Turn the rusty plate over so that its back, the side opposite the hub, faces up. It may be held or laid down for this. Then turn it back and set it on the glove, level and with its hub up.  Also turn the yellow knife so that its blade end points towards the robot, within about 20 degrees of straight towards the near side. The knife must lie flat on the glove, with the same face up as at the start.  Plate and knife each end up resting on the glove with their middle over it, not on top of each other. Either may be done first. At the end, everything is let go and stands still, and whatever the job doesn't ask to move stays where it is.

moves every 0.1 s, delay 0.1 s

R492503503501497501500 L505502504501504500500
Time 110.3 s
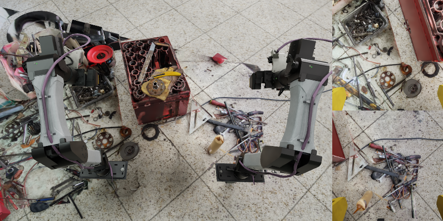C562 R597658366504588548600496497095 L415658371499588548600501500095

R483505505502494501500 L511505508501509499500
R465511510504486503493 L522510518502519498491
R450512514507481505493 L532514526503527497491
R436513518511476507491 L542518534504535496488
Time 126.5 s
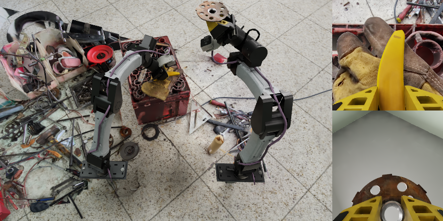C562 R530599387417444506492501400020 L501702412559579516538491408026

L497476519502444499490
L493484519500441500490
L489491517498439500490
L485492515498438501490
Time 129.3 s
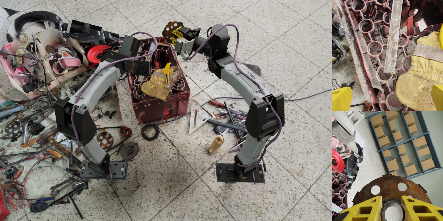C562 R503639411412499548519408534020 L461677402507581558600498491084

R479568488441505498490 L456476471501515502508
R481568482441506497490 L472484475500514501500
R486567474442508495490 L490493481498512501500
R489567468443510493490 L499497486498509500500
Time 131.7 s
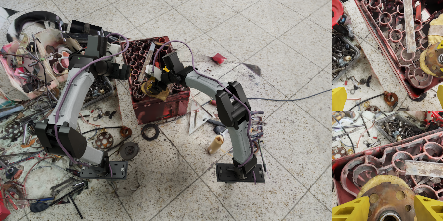C562 R477701397423561518515490598051 L445669393515581557597499476093

R555445486499499500523
R567433485501499501519
R569437482501498501525
R565449478500497499515
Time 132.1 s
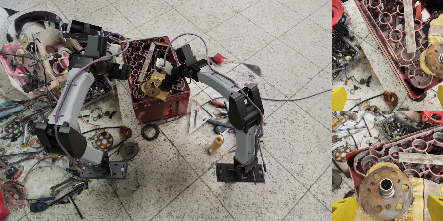C562 R491686396422560520517490598077 L445669393515581557597499476093

R548469477498496498513
R534483477496496497506
R520492481496496498500
R512494485497496499500
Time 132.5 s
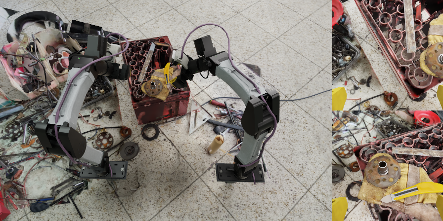C562 R505676393422560519516490598094 L445669393515581557597499476093

R508492488
R507490491
R507490492
R507489493
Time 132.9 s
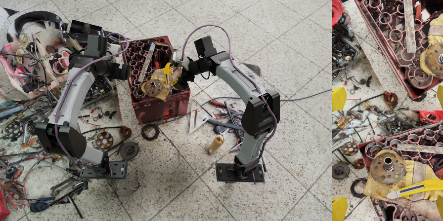C562 R506677392422561517514492599094 L445669393515581557597499476093

R506489494
R504491496
R501494498
R500498500
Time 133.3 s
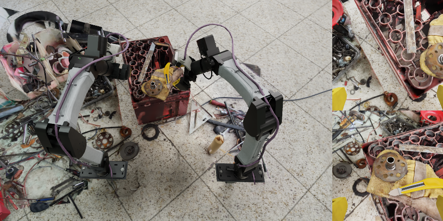C562 R507674390422560516514491599094 L445669393515580557597499476093

hold
hold
R499499502
hold
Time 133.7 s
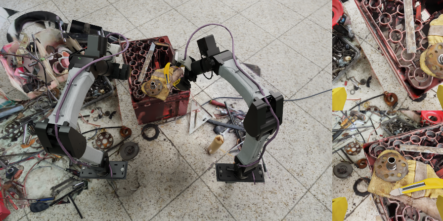C562 R507674390422560516513491599094 L445669393515580557597499476093

hold
hold
hold
hold
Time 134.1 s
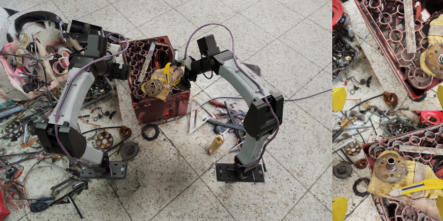C562 R507674390422560516513491599094 L445669393515580557597499476093

hold
hold
hold
hold
